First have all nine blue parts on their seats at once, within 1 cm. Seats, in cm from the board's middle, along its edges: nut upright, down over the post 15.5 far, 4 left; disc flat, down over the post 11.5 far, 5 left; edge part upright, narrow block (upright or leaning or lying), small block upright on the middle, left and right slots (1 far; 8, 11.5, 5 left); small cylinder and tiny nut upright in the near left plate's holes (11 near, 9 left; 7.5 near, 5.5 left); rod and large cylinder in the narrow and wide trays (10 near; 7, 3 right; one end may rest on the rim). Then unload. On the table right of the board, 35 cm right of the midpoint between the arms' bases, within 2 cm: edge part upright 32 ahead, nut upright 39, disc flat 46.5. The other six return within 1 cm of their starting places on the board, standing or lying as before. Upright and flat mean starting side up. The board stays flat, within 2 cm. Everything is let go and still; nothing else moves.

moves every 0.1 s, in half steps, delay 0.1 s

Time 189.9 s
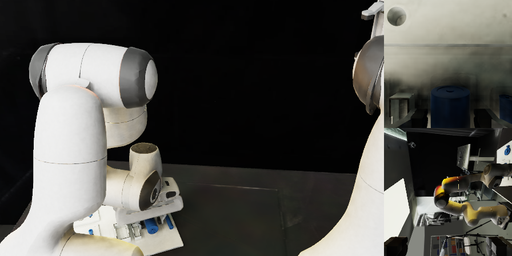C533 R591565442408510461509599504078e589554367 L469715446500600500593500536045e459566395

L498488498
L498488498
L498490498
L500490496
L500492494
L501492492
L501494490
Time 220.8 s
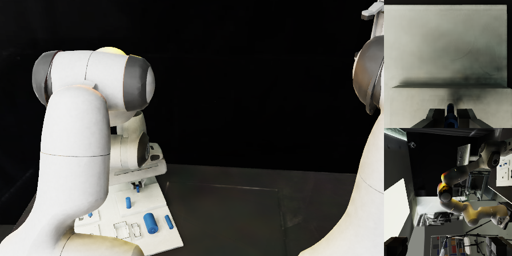C533 R591565442408510461509599504078e589554367 L454709481500600502593500536012e456573403

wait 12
L502502500
L502504500
L502504500
L500506500
L500508500
L500510500
L500510502
L500510502
L500512502
L500514502
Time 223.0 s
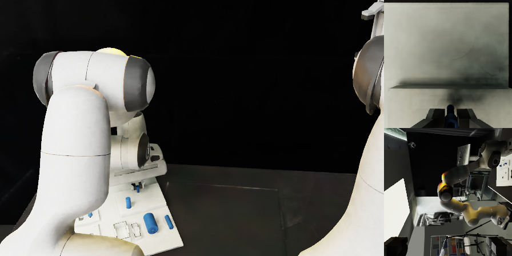C533 R591565442408510461509599504078e589554367 L454709481500600501593500536012e456573404

L500516502
L500516502
L500516502
L500512502
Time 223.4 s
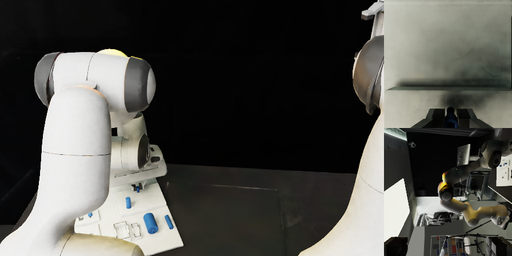C533 R591565442408510461509599504078e589554367 L454711481500600501593500536012e456574404

L500510502
L500508500
L500506500
L500504500
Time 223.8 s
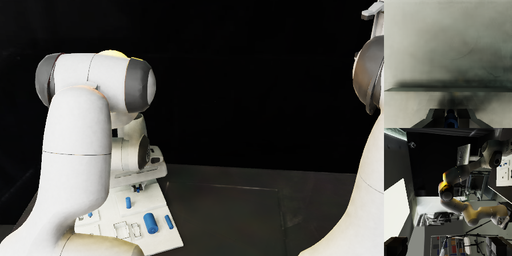C533 R591565442408510461509599504078e589554367 L454712481500600501593500536012e456575405

hold
hold
hold
hold
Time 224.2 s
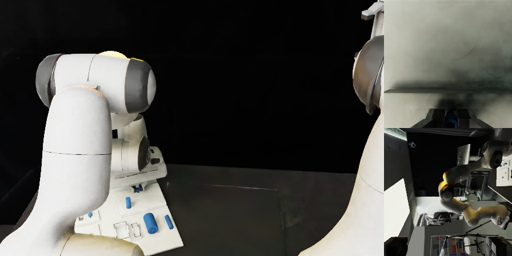C533 R591565442408510461509599504078e589554367 L454712481500600501593500536012e456575405

L500496500502500500521
L500492500502500500521
L500478500500500500519
L500466496
L500444494
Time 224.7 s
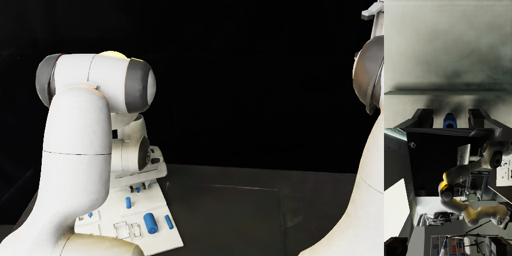C533 R591565442408510461509599504078e589554367 L454712482500600503593499536033e456575405

L500424494
L484422477
L467426460
L430440429
